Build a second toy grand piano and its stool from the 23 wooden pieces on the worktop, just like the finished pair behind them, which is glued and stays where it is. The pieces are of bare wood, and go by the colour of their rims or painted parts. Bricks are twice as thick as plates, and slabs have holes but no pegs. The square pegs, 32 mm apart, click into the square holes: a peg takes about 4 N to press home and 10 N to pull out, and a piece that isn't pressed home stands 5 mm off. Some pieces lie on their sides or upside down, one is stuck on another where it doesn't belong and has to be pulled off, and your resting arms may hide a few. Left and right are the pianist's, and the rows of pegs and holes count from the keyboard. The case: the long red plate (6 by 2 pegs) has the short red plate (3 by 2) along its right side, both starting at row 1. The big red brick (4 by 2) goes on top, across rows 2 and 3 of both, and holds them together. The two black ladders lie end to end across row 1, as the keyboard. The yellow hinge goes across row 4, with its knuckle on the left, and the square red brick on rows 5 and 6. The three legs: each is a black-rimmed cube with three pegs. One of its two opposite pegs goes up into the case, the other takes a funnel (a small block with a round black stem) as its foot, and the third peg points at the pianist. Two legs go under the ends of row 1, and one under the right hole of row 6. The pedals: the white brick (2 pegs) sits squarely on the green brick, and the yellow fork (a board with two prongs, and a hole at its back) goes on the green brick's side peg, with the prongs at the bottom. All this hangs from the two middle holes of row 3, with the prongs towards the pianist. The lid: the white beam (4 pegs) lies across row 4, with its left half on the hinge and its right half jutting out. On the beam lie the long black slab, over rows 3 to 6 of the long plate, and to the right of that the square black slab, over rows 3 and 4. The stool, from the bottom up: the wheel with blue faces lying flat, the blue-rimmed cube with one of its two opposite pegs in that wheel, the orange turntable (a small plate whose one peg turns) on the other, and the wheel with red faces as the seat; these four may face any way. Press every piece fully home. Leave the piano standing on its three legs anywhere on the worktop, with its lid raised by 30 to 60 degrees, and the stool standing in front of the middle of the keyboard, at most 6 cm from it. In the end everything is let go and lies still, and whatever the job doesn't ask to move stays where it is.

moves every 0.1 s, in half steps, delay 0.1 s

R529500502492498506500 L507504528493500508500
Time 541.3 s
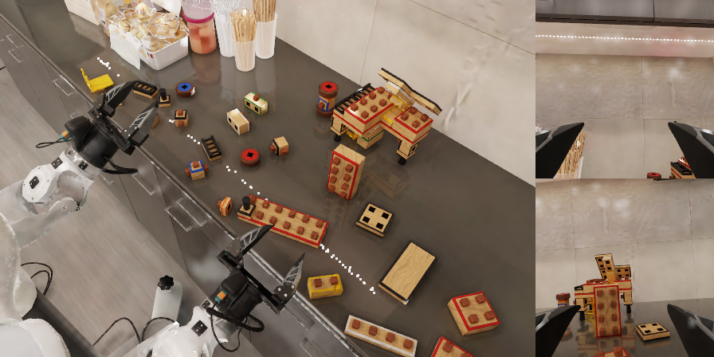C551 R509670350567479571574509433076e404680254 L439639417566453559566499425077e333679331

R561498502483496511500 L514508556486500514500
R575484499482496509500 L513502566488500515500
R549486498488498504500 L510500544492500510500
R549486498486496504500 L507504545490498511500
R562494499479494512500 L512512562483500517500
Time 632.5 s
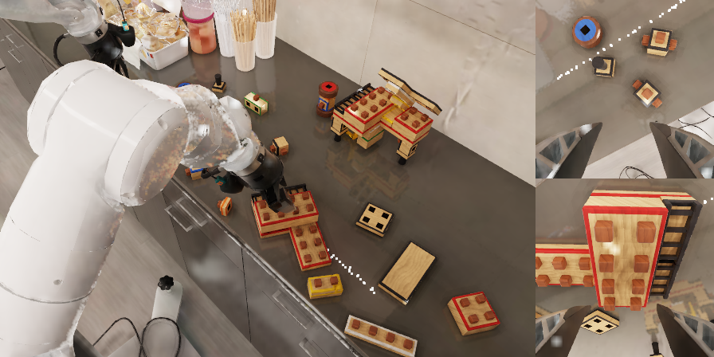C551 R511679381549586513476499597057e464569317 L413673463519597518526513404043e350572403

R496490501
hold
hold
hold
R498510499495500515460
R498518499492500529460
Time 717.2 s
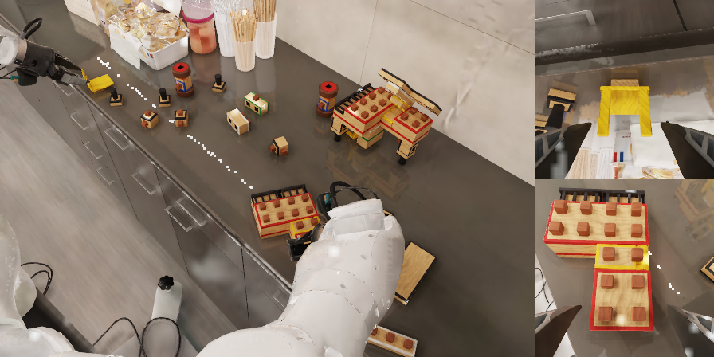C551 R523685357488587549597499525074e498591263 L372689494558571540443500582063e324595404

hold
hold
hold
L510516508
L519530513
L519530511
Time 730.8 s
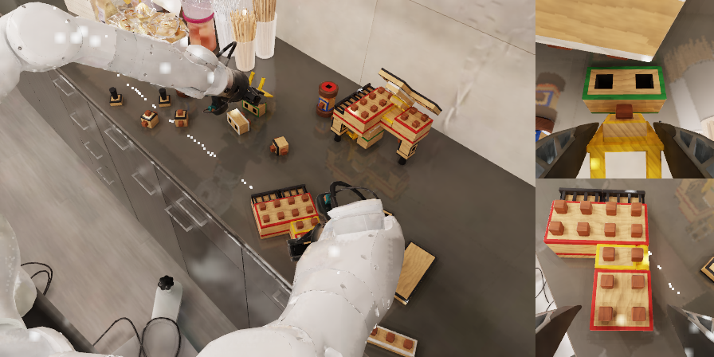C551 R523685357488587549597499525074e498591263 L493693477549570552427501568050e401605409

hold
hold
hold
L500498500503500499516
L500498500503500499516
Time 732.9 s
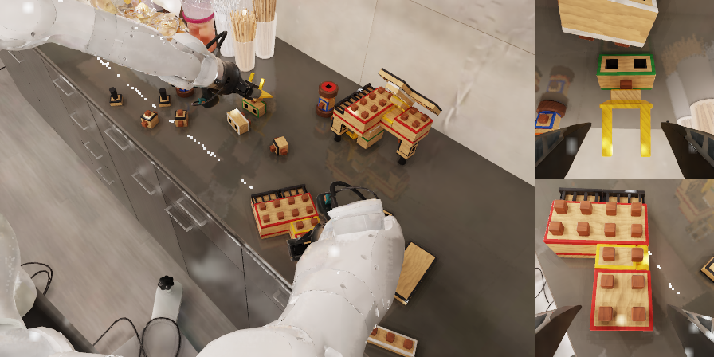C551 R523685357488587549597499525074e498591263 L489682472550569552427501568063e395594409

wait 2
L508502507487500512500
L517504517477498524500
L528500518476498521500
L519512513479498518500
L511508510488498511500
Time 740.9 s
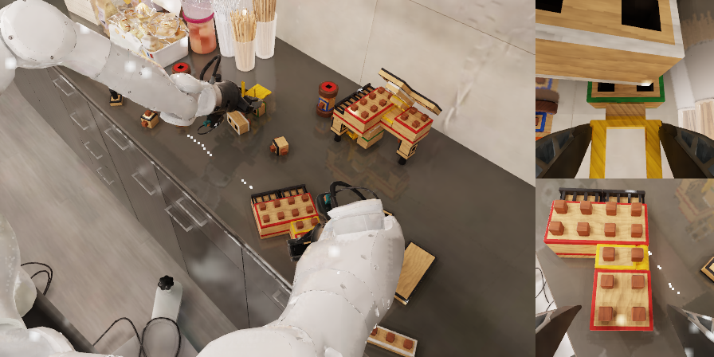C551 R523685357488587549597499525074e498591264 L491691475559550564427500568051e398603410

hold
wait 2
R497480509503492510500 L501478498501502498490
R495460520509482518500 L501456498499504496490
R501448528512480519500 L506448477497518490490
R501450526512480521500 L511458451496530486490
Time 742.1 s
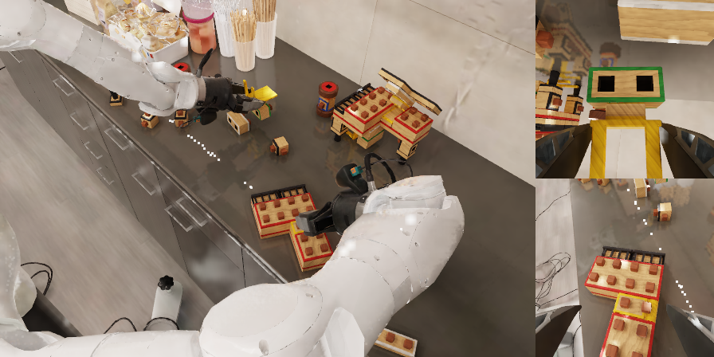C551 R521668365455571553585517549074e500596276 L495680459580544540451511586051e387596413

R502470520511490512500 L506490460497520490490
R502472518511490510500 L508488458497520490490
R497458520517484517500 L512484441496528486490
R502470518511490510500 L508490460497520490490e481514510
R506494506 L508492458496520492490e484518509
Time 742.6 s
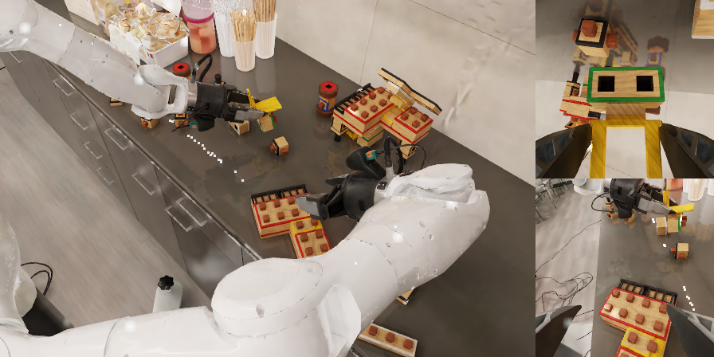C551 R519658370439558554575522562074e501603285 L497676446591536520472518594051e383597415

L514484441495528485490
L510488459495520490490
L507490462497518490490
L514482443496528486490
L508492460497520490490
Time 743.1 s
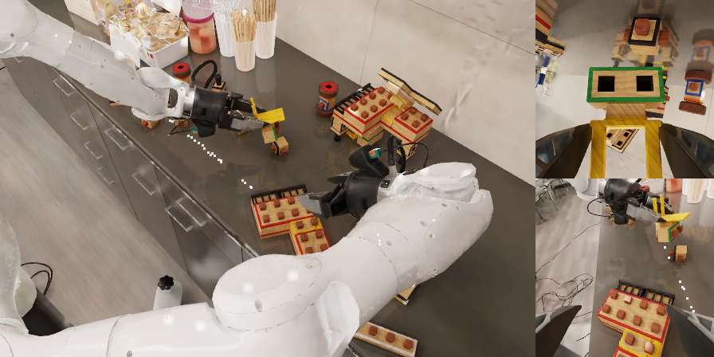C551 R520658371438557554575521563074e501604287 L500674432596528497496524597051e381601417

L509488463497518490490
L512484441495528485490
L510490459497520490490
L510490461497520490490
L512482441496528486490
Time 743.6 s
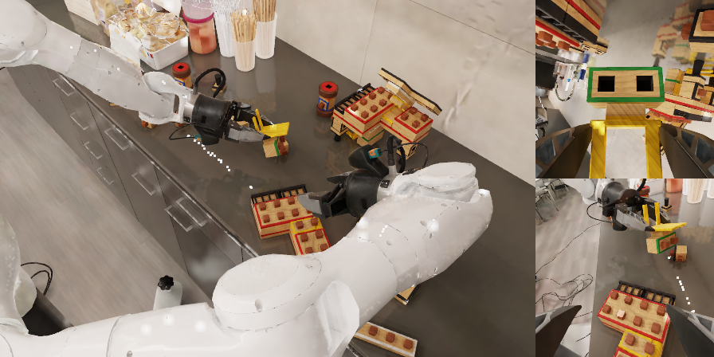C551 R520658371438557554575521563074e501604287 L502671420595519476518527595051e383606417

L510490459497520490490
L511488462497520490490
L512484443496528486490
L511490457497520490490
L511488462497518490490
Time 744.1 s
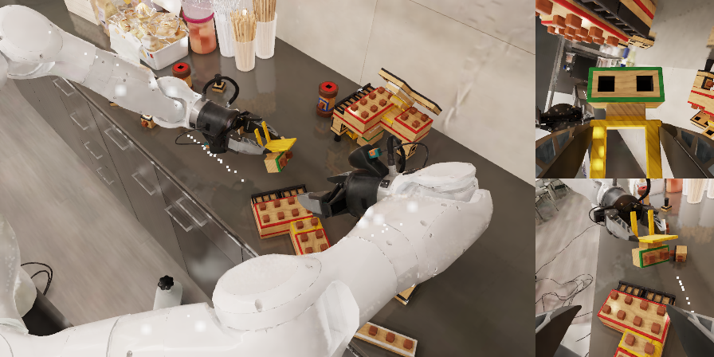C551 R520658371438557554575521563074e501604287 L505669406589508455542527587051e388612416

L512484443495528485490e527542490
L509490457497520490490e519534494
L509490467497516490490
L510486459496520488490
L511490455497520490490
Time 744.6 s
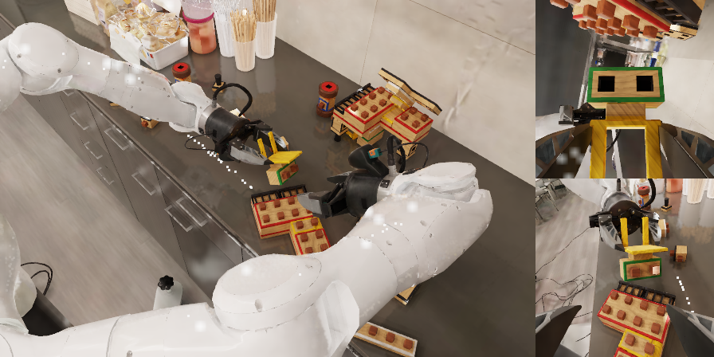C551 R520658371438557554575521563074e501604287 L507666394578499438560525576051e394620414

L507490481499510496490
L505492485499508496490
L505494480498512495490
L506494477498510495490
L505494485498506495490
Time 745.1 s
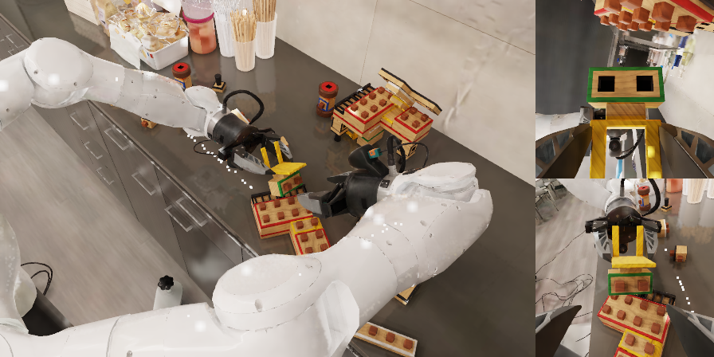C551 R520658371438557554575521563074e501604287 L508664387570494429570523567051e400625411

L503494486498506495490
L503496486499506497490
L504496489499506497490
L504496489499508496490
L503498492
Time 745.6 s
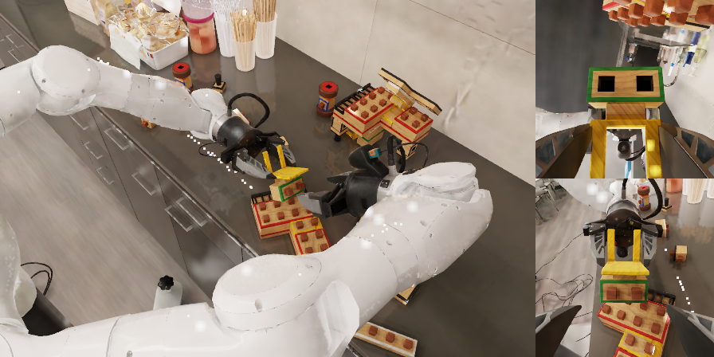C551 R520658371438557554575521563074e501604287 L509664383565491425575521562051e403627408

L503496499
hold
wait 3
R485516514501502503500
R467534527
R458538528
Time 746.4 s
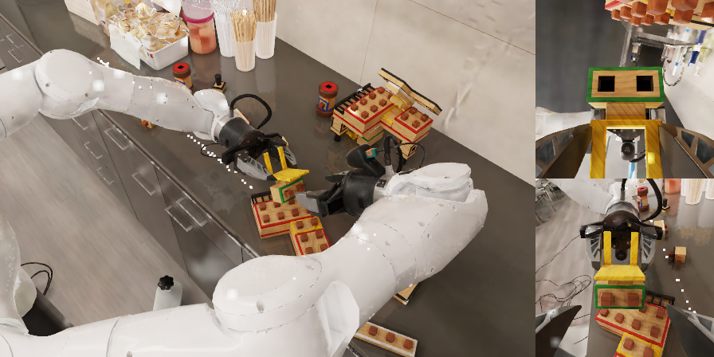C551 R518660373439556555576521562074e501604287 L509663382564491424576521561051e404628407

R465530522
R474524519
R479520518
R483514511
R487510508
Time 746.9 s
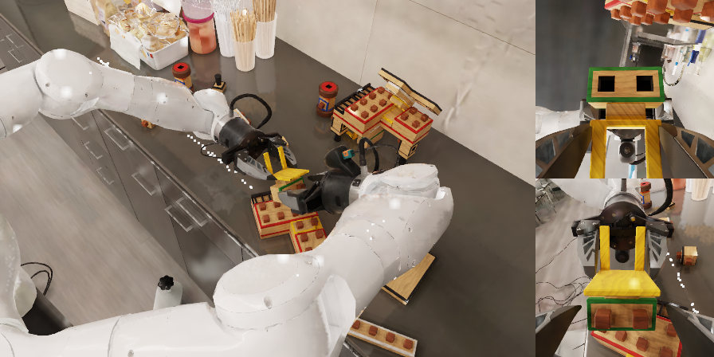C551 R511666378438556555575522562074e501604287 L509663382564491424576521561051e404628407

R488510509
R490510509
R488512509
R488512509
R488510509
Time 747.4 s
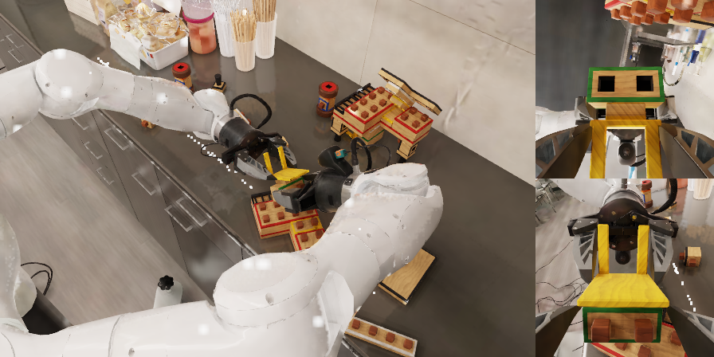C551 R509668380438556555575522562074e501605288 L509663382564491424576521561051e404628407

R491508507e503512499
R495504502502500501460e503510497
R500502500501500503460
R501502498499500502460
R500502500500500500460
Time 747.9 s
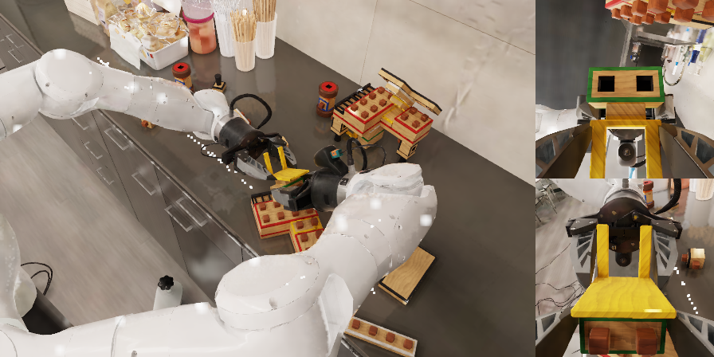C551 R507669381438555555575522562063e501606288 L509663382564490424576521561051e404628407

R500502500500500500460
hold
hold
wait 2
L500500500500500500514
L500500500500500500514
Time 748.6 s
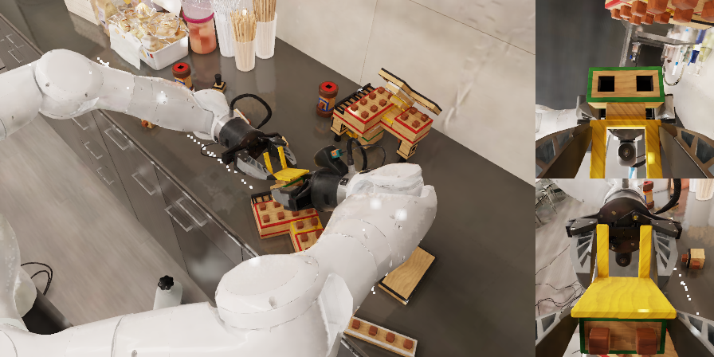C551 R507669381438555555575522562063e501606288 L509663382564490424576521561052e404628407

L500500500500500500511
hold
hold
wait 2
L483504517
L472506532
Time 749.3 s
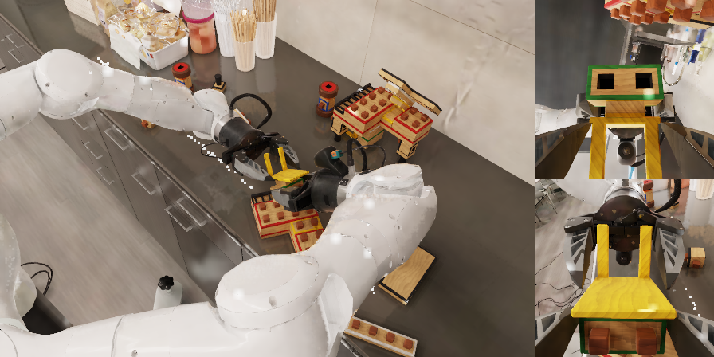C551 R507669381438555555575522562063e501606288 L508663382564490424576521561063e404628408

L472508537
L485506518
L486506514
L483506517
L484506520
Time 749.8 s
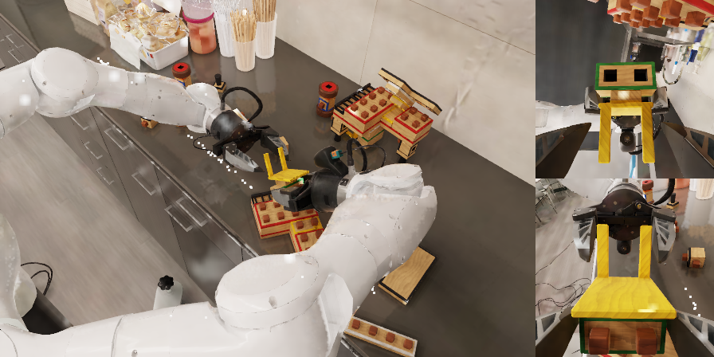C551 R507669381438555555575522562063e501606288 L503664389564490424576520561063e401629409

L486504514e483514507
L488504511e483516505
L491500514
L492502510
L490504511
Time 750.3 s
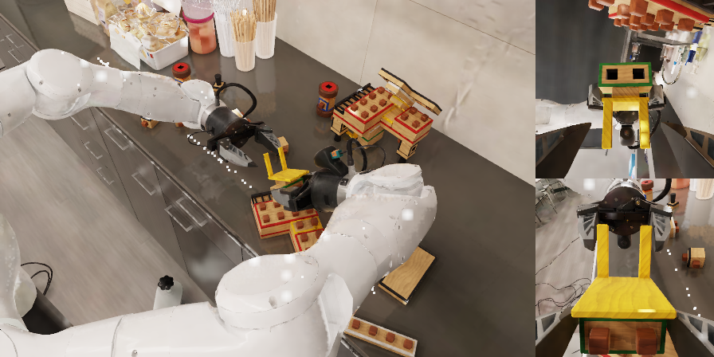C551 R507669381438555555575522562063e501606288 L500664392564491424576520561063e398631411

L493502508
L497502503
hold
hold
hold
R519502488494502494490 L493510519502490513511
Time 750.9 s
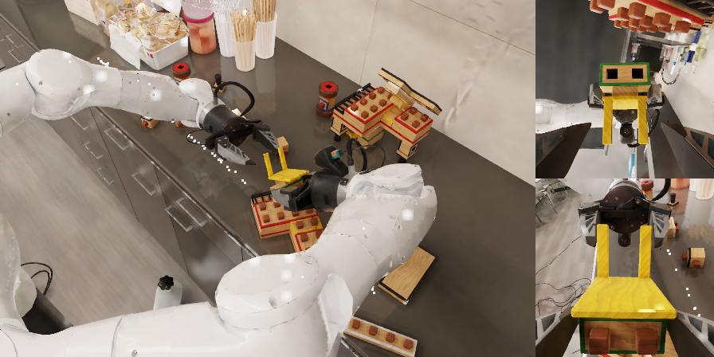C551 R507669381438555555575522562063e501606288 L499664393564491424576520562063e397631411

R538502477488502487490 L487516538506482525511
R556500469485502482490 L481514542508482526506
R563502465483502481490 L482516532506484525500
R553500470484504484490 L486514523506488519500
R553502470484504484490 L488512523505488517500
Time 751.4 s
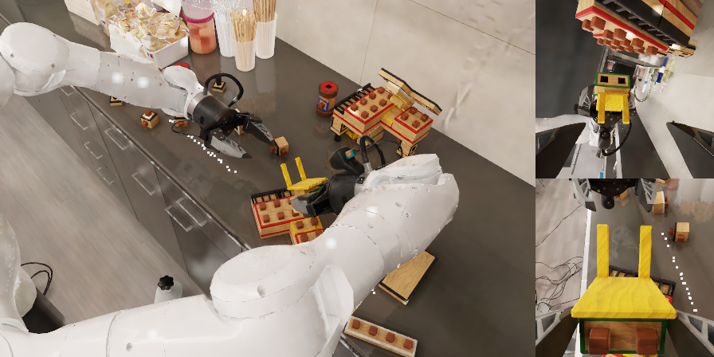C551 R517670375445567549578520560063e501603289 L497668402574507433562530572074e388621416

R559502466483502481490 L489514526505486521500
R561502466483504481490 L488512528506486519500
R559500466483504481490 L486512527506486519500
R562502462481504481490 L486516529505486521500
R561502466483504481490 L488510528506488519500
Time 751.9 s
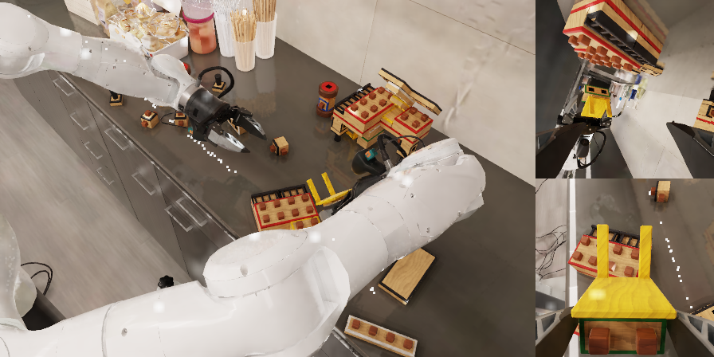C551 R533670366459583538582515555063e499601293 L494671410580525446544536582074e380612418

R556522469484504479490 L488512528505486521500
R552542467480504478490 L487514531507484522500e473480503
R542542472483504483490 L486512527506488519500e478486503
R522552485484504484490 L489508526505488517500
R512570489482504479490 L489508530506486519500
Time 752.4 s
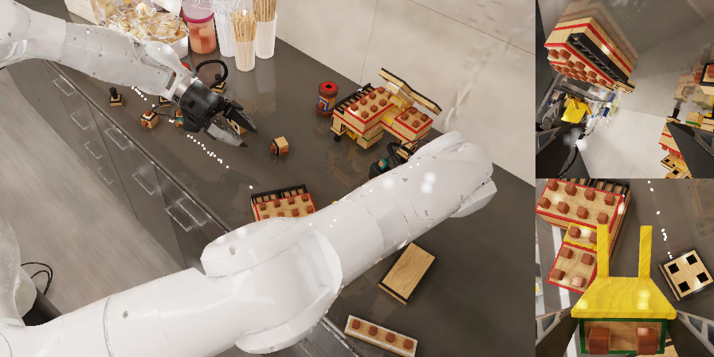C551 R546677359477594526586508551063e498602297 L491675417580543458526538589074e375606419

R498568493483500483490 L488512528506486519500
R498566495484500486490e501510503 L487512530505484521500
R500572494486502485490e502518505 L484514535507482524500
R492558499492502493490 L490508528507488517500
R495526496 L487512530506486519500
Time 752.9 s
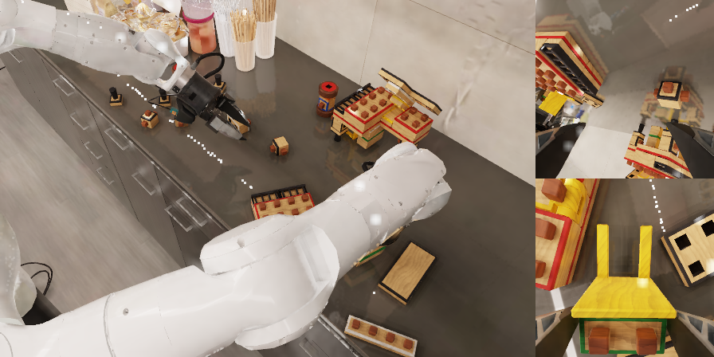C551 R547693358492599513587501549063e498603298 L488678426575560472506536593074e374600418

R501508498 L484518539507480528500
R503502497 L483514543509480529500
R501504496 L485514543509480529500
R501504496 L483516547509478529500
R501504496 L486516546511480529500
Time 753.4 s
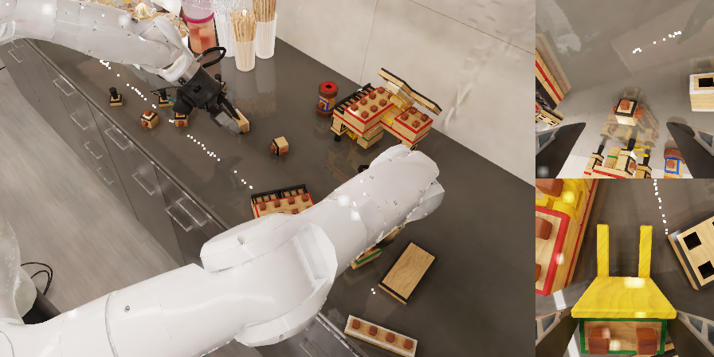C551 R547695358492599512587501549063e498604299 L483683436561578489480528594074e377595416

R501502496 L484514545511480529500
L484514545509478529500e537500490
L492506529505488517500e521504495
L496506522504490512500
L490510528507486517500
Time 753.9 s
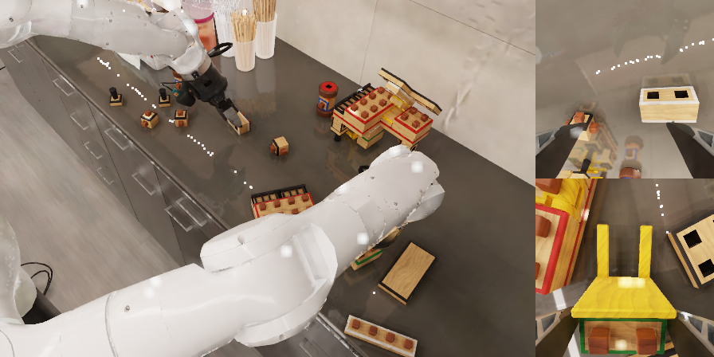C551 R547695358493599512588501548063e498604299 L480686446542590503460515590074e385594413

L491510526506488519500
L494506517502494511500
L495504515504494508500
L492508516503492510500
L495508513503494510500e529496485
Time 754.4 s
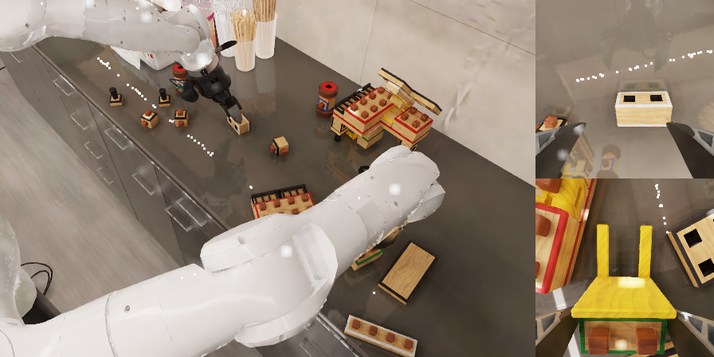C551 R547695358493599512588501548063e498604299 L478688451531595510451507587074e392594411

L495506515503494510500e529494485
L494502517505494510500
L494504517506494508500
L494506511502496507500
L496504505
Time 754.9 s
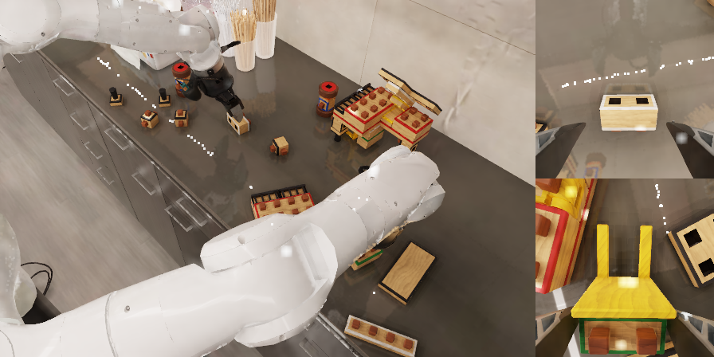C551 R547695358493599512588501548063e498604299 L476689455523596514446501584074e397595408

hold
hold
hold
R500516500
R500530500
R497524501
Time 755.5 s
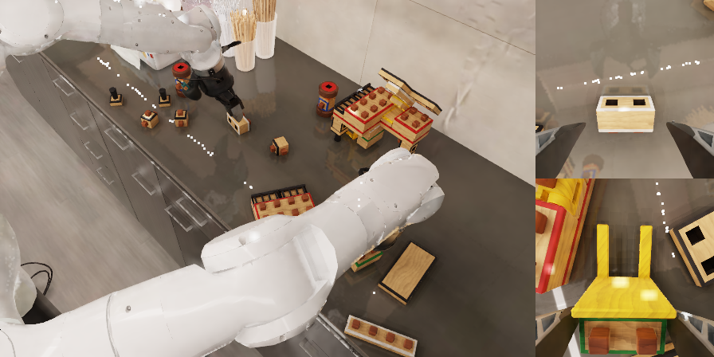C551 R547698357493599511588501548063e498605299 L476689455522597514446500584074e398596408

R498510506
R500502506
R498500506
R498500506502498501514
R498500506502498501513
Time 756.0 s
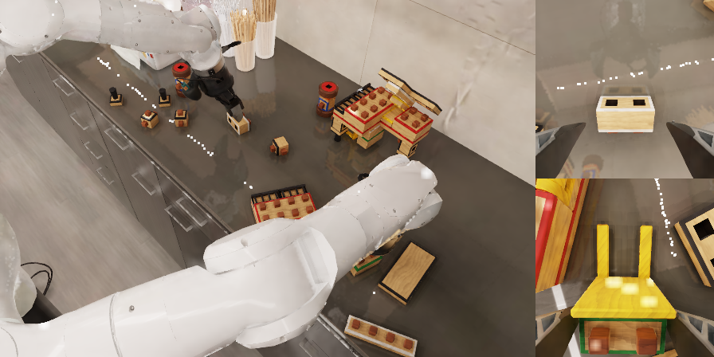C551 R547700357493599511588501548063e498606300 L476689455521597514446500584074e398596408

R496500505500500500510
R498498506
R498498506
hold
R501474498
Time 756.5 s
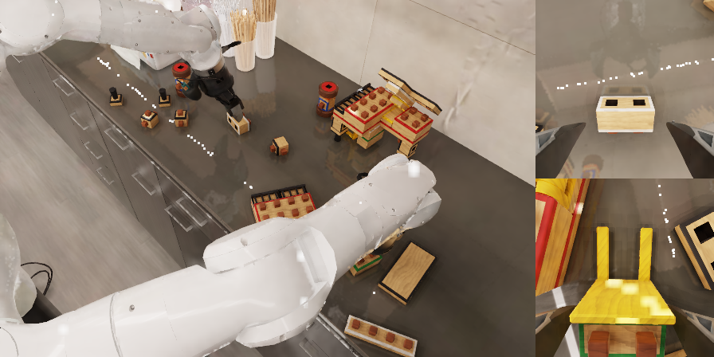C551 R547700357493599511588501548074e498606300 L476689455521597514446500584074e398596408

R501450496
R506438494
R507440492
R505466493
R504490495
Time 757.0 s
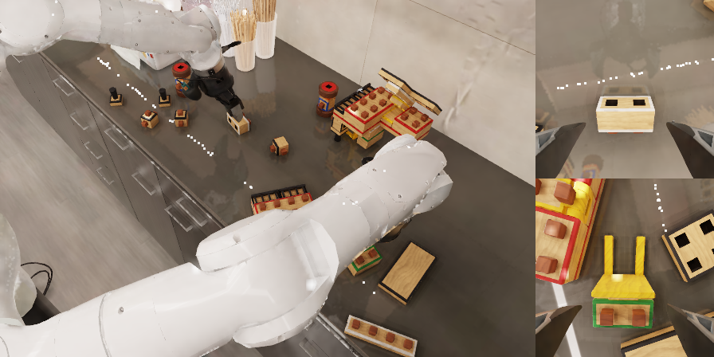C551 R547688357492599512587501549074e497600298 L476689455521597514446500584074e398596408

R502502494
R502502494
R502502494
R502502494
hold
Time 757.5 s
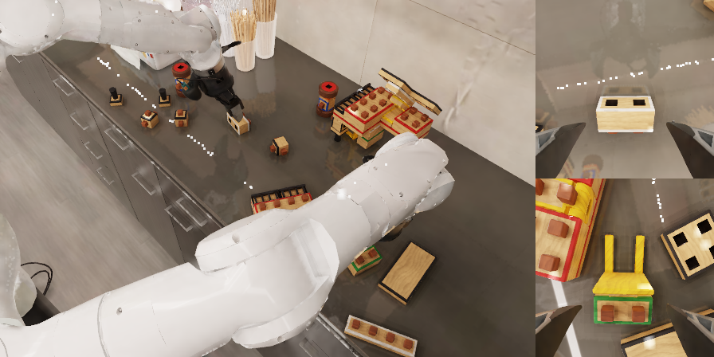C551 R547688357492599512587501548074e497600298 L476689455521597514446500584074e398595408

hold
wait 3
L504500501509500486500
L507502505518500474500
L498506499516500474500
L499508496516500474500
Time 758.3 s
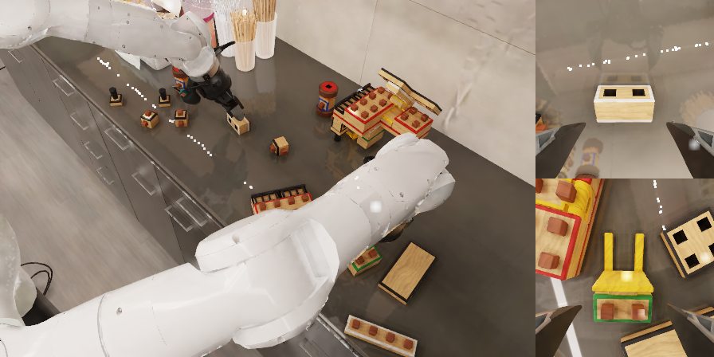C551 R547688356493599511588501548074e497600297 L478689456534591522445500584074e392593410

L497504497510500484500
L494502494
L502494501
L501496503
L501496503
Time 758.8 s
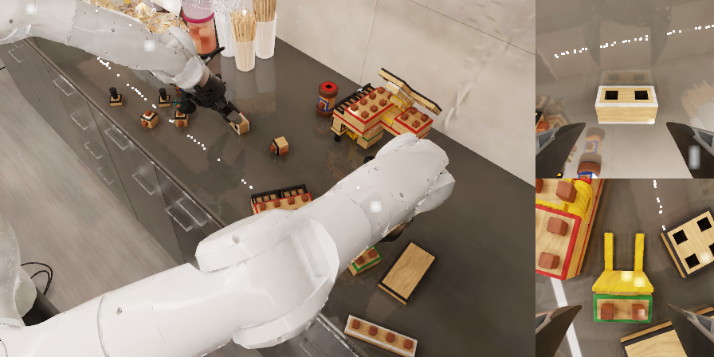C551 R547688356493599511588501548074e497600297 L477690456542587527445500584074e387592412

L501496503
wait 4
L507518505
L512532508
L509538503
L509524503
L510520501
L508520501
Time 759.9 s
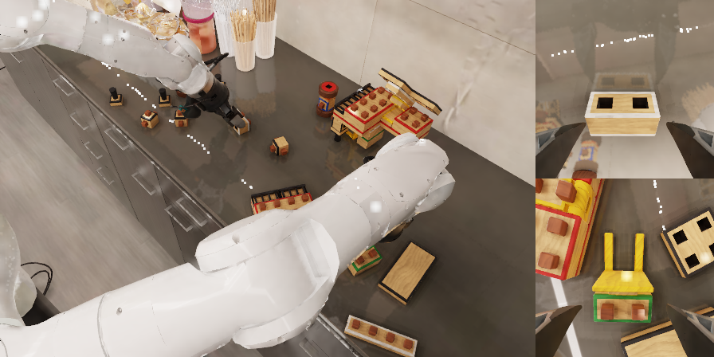C551 R547688356493599511588501548074e497600297 L479696458542586528445500584074e390596412

L506518500
L506516500
L507516498
L507516498
L504514499
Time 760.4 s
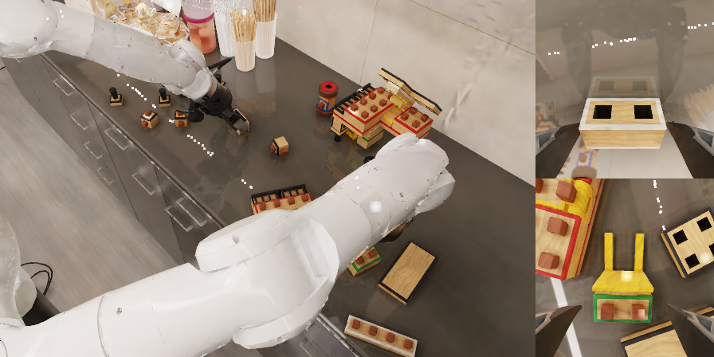C551 R547688356493599511588501548074e497600297 L481700459542586528445500584074e392599412

L503508499500500500460
L501504496500500500460
L501504496499502502460
L502504494499502502460
L501504496500500500460
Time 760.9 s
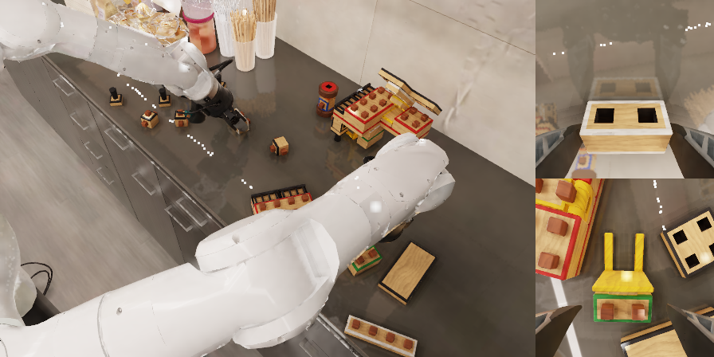C551 R547688356493599511588501548074e497600297 L481701459542586528445500584063e393600412

L499504497
L499504497
L499504497
L499502497
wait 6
R488482509506484502470 L499480497498502499490
R477464517511470504470 L499458496497504497490
